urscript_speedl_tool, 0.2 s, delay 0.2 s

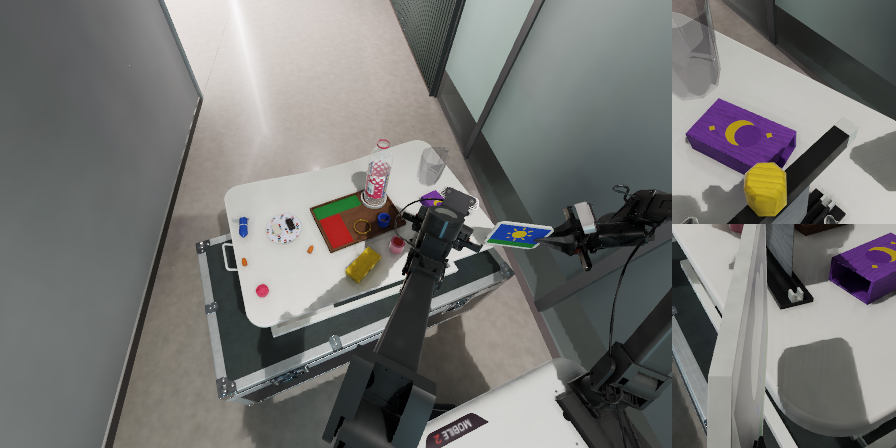R 512 635 387, -92 35 15, 16 0 99, 5. L 257 561 398, 47 42 77, 85 1 -53, 45. Camera 709, 0 83 56, 100 0 0

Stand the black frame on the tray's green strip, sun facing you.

speedl(in_tool([0.000, 0.000, 0.000, 0.00, 0.00, 0.00]), a=5) # right
rq_move(255) # right
speedl(in_tool([-0.002, -0.002, 0.040, 0.00, 0.00, 0.00]), a=5) # left
rq_move(124) # left
